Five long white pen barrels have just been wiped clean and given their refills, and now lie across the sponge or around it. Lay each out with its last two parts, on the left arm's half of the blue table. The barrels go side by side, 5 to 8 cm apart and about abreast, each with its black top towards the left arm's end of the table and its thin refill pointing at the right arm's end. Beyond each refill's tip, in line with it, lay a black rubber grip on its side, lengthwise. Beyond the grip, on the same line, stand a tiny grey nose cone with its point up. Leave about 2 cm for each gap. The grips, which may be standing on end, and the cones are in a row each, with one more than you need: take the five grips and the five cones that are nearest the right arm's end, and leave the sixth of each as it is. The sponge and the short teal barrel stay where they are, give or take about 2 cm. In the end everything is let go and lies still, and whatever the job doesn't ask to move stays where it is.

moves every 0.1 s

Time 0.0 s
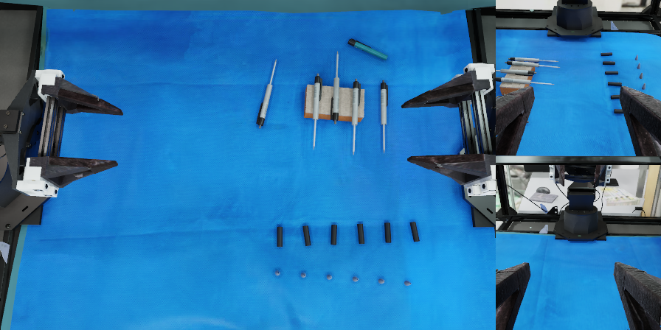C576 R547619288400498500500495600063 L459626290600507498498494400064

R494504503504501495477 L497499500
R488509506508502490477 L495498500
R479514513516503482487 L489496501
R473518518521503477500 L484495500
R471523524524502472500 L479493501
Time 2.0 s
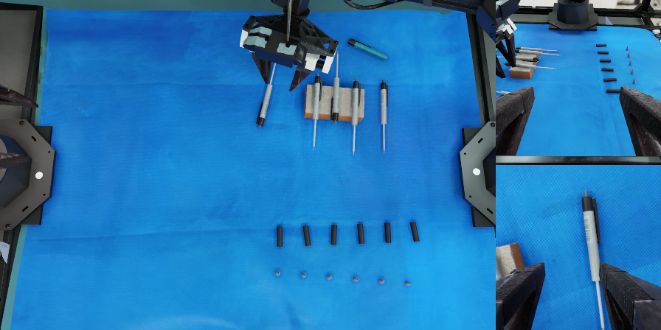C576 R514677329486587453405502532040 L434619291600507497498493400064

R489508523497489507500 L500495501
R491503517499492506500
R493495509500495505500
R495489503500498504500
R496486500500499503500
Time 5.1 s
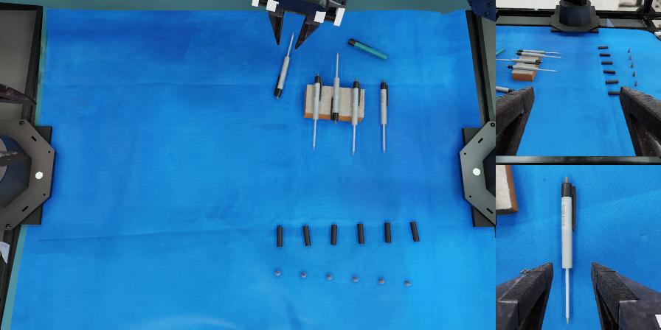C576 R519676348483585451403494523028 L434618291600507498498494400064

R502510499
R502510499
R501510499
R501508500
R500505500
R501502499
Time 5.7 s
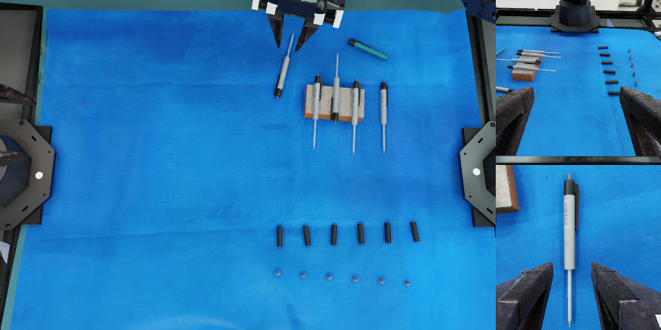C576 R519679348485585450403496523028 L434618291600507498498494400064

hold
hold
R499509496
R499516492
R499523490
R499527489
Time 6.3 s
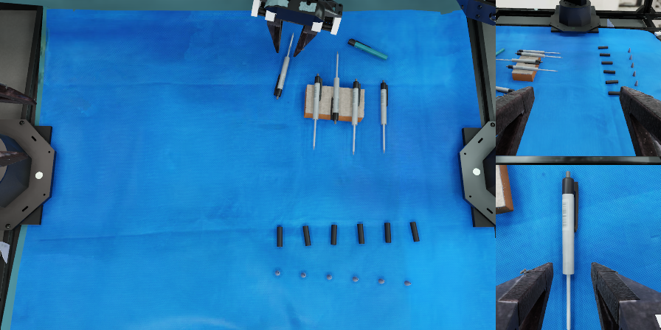C576 R519683347485586451403496523028 L434618291600507498498494400064

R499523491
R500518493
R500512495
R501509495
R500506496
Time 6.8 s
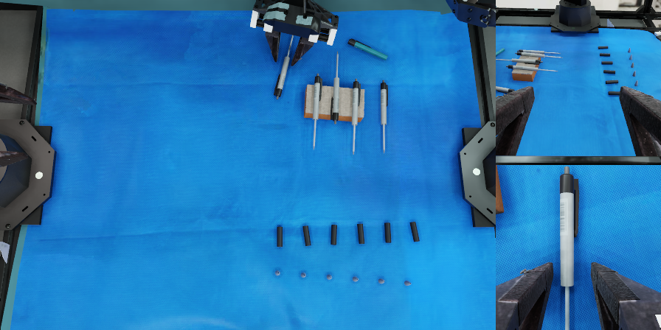C576 R519689346485586451403496523028 L434618291600507498498494400064

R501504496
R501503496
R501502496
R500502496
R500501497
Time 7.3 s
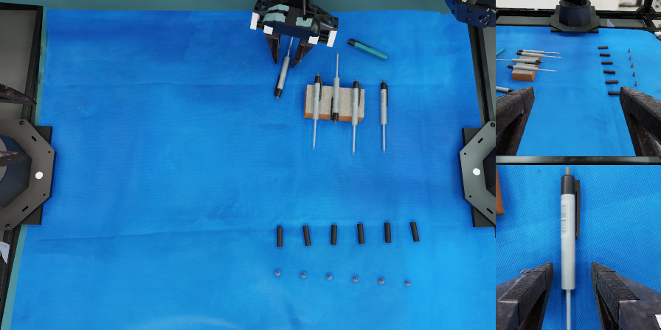C576 R519690345485585450403496523028 L434618291600507498498494400064

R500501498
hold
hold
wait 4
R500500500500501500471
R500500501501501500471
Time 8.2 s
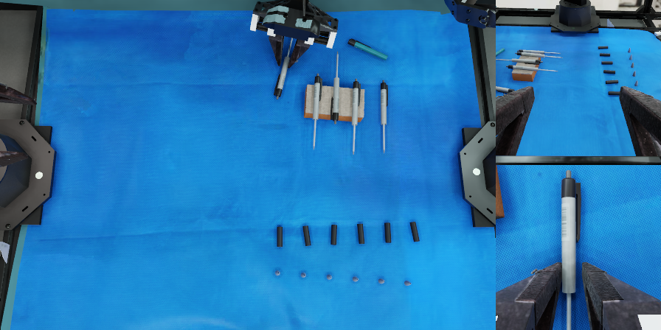C576 R519690345485585450403496523012 L434618291600507498498494400064

R500500500501500500485
R500499501501500500491
R501499500500500500491
R500499500500500500491
R500494501
R500489501
R500482500
R499476500
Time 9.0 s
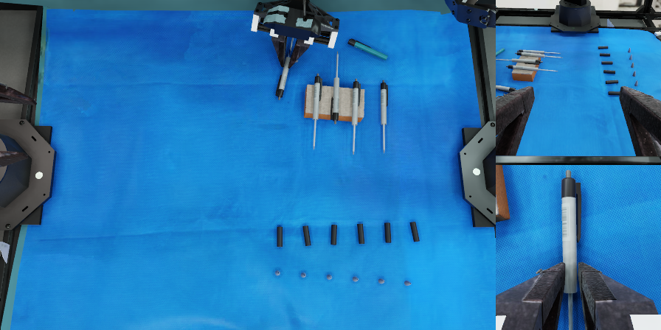C576 R520689344486585449403498523009 L434618291600507498498494400064

R498476502
R496479502
R496484504502501502491
R495486503502501502491
R496488503502500502491
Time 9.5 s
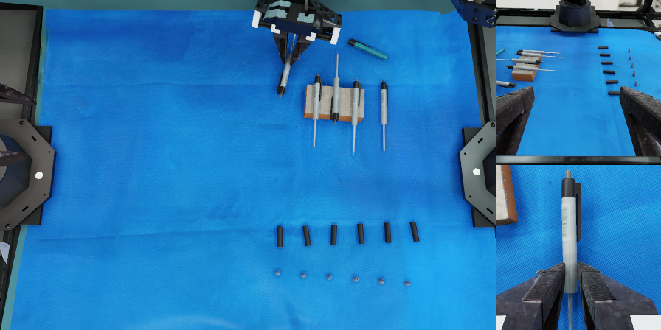C576 R520686344487585449403499523009 L434618291600507498498494400064

R496489503
R496489503502500503491
R495488502501500503491
R496490502
R497494501
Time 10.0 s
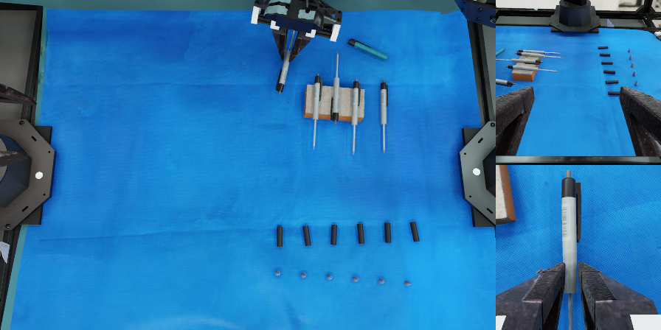C576 R519684345485585450403497523009 L434618291600507498498494400064

R498497501
hold
hold
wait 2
R495494498500503500491
R489489496500507500491
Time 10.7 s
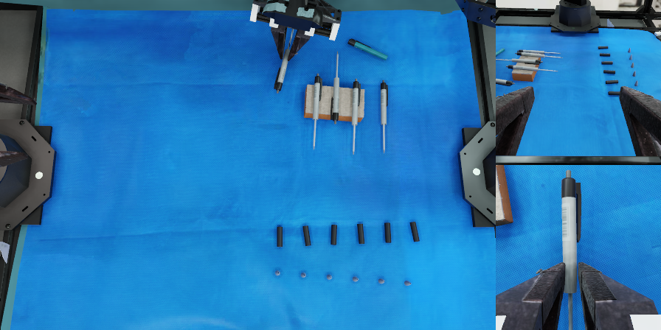C576 R518682345484585450403497526009 L434618291600507498498494400064

R472486489500517500491
R457486483500524501491
R445488477500530501491
R440491475501532501491
R439496476501533501491
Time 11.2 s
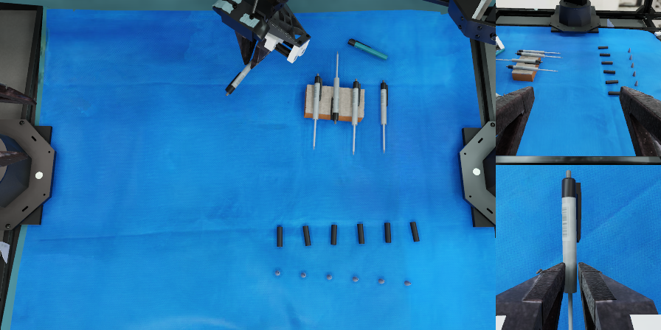C576 R499678338466586461423498564009 L434618291600507498498494400064

R439496477501533502491
R439501477500534502491
R440508478500534501491
R441515478500534500491
R441518478501533500491
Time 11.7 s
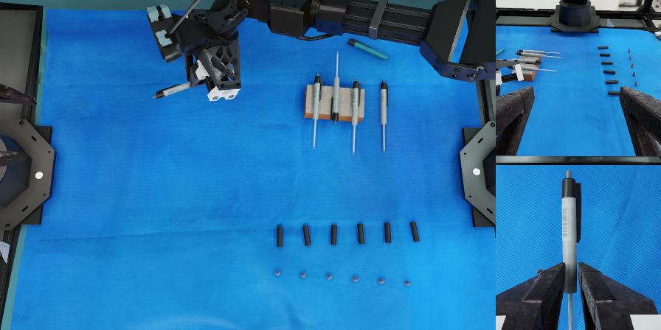C576 R473676329450585485469499595009 L434618291600507498498494400064

R446522481502529501491
R452526483502525500491
R466527489502517500491
R478528495502510500491
R488524500502505500491
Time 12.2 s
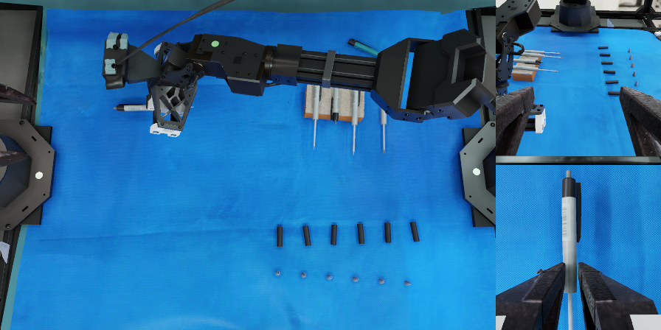C576 R457684322448586501499499600009 L434618291600507498498494400064

R494522502502502500491
R497515502
R498509502
R499508501
R499508501
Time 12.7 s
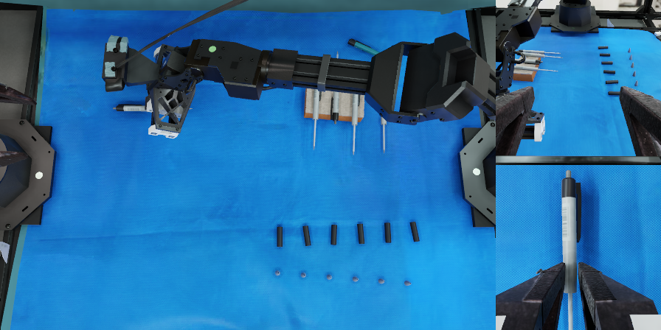C576 R457687323448585502500498600009 L434618291600507498498494400064

R499508501501501500529
R500509501501501500529
R500507499501500500522
R501506499500500499505
R501506499
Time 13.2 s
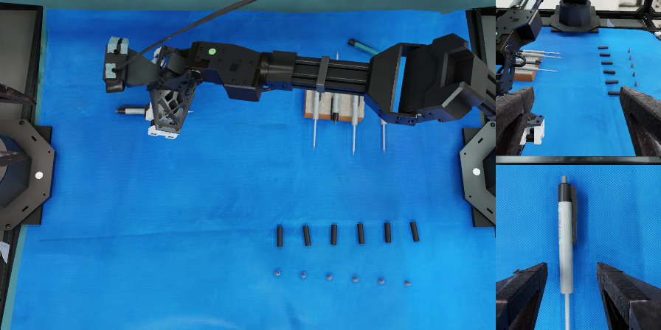C576 R456688323448585503501497600037 L434618291600507498498494400064

R501504500
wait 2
R499498500
R499498500
R499498500
R499498500
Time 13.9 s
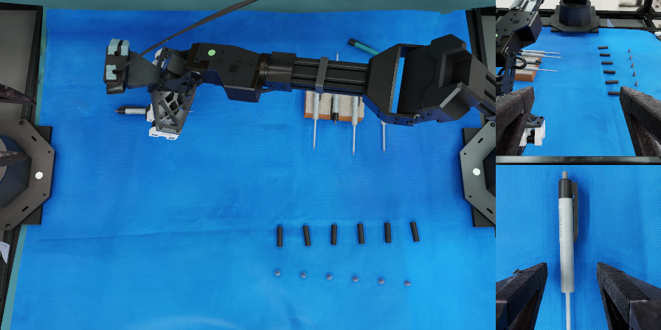C576 R457689323449586503501497600037 L434618291600507498498494400064

hold
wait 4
R499489500
R500479500
R515470502501492500500
R529463504501485501500
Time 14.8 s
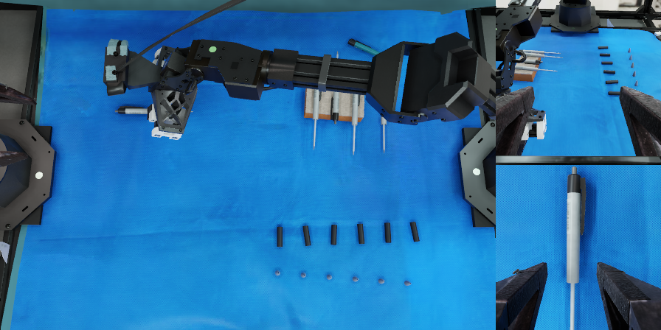C576 R459686321450587499494497600037 L434618291600507498498494400064

R547462510500477502481
R559468518500474502481
R567477520499473501489
R569482516498472501500
R570486512498471500500
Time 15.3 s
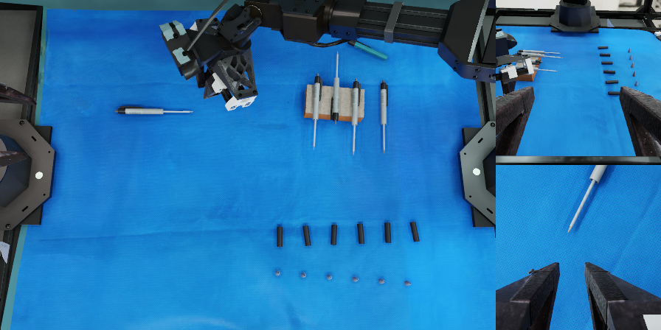C576 R484676326454586478450495587019 L434618291600507498498494400064

R569488510498470500500
R570491508498470499500
R571491509498470499500
R572493509498470499500
R572496508498469498500
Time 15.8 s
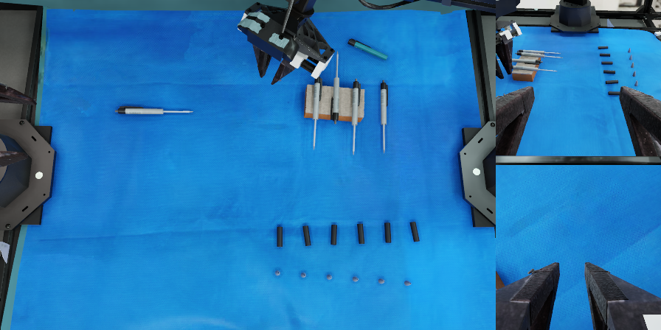C576 R512673330469586459415494552019 L434618291600507498498494400064

R571497509498470498500
R569499508498471498500
R560501506498475498500
R551502504498479498500
R538503501498486498500
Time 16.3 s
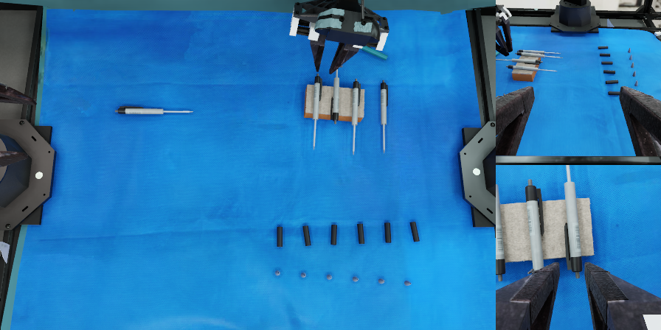C576 R536672333488586450401494514019 L434618291600507498498494400064

R528504500498491498500
R518503499498495498500
R512502498498498498500
R508501498
R507501497
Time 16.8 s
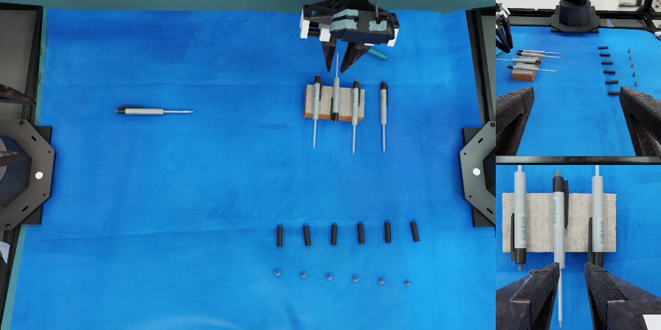C576 R539673334492586450400495508019 L434618291600507498498494400064

R507501497
R507501497
R506501497
R504501499
R502500500
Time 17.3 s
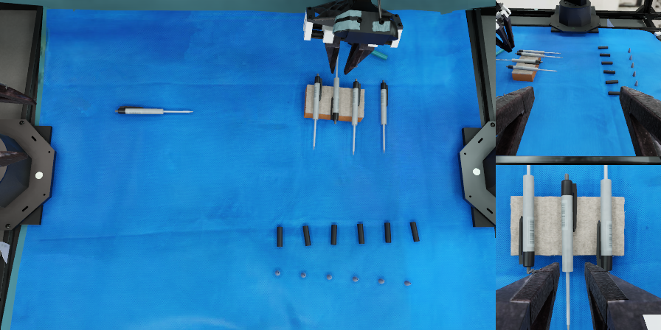C576 R541673333493586449400496508019 L434618291600507498498494400064

hold
hold
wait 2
R501508496
R500514492
R500520492
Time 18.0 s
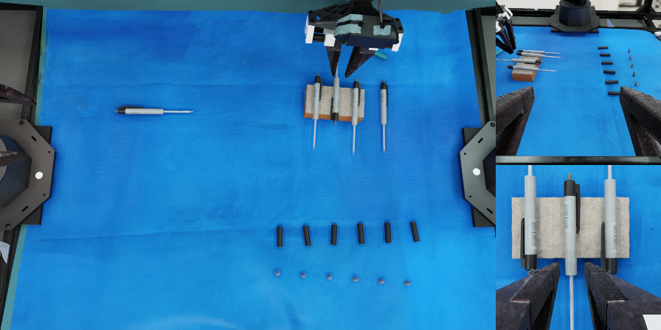C576 R542675332492585449400496508019 L434618291600507498498494400064

R499523492
R498522493
R499520494
R499516495
R499514496
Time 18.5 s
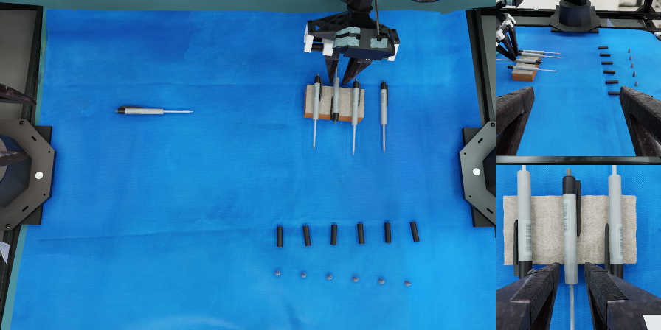C576 R542681332491586450401495509019 L434618291600507498498494400064

R499511495
R499509495
R499508495
R499508495
R499507496
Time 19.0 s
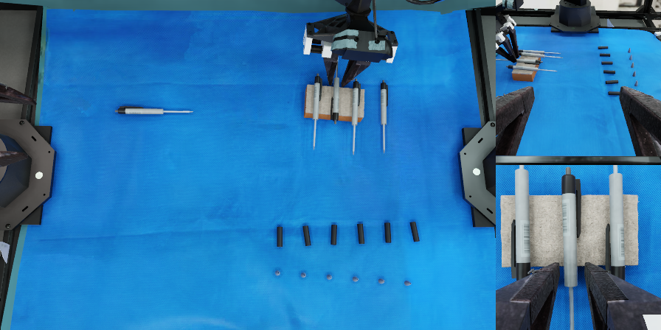C576 R542682331491586449401495509019 L434618291600507498498494400064

R500505497
R499503498
hold
hold
hold
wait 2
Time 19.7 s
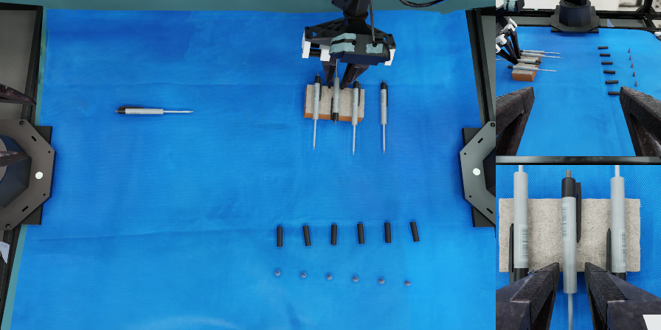C576 R542684330492585449400496508019 L434618291600507498498494400064

R500499500501499500481
R501500500501499499481
R500499500501499500491
R500499500500500500491
R501500501500500500491
R500494501
